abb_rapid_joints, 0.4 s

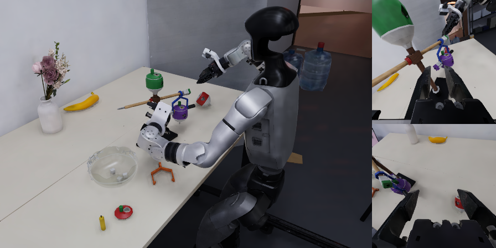R joints -35 -58 -8 -13 79 76 -8, 348 -185 176, 72 35 -60, 37 -93 -9, 78. L joints -33 39 -15 32 -35 -30 -68, 327 92 155, 32 -95 -1, -88 -29 -37, 26. Camera -264 889 718, 46 -72 -52, -84 -54 0
T_ROB_R: MoveAbsJ [-35.4,-58.1,-8.1,-13.1,79.5,76.1,-7.9], vmax, fine, tool0;
T_ROB_R: g_MoveTo 78.2;
T_ROB_L: MoveAbsJ [-33.0,38.6,-14.9,31.8,-34.5,-29.6,-68.3], vmax, fine, tool0;
T_ROB_L: g_MoveTo 26.0;

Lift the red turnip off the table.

T_ROB_R: MoveAbsJ [-38.7,-66.4,6.7,0.2,66.5,69.0,9.8], vmax, fine, tool0;
T_ROB_R: g_MoveTo 78.1;
T_ROB_L: g_MoveTo 26.6;
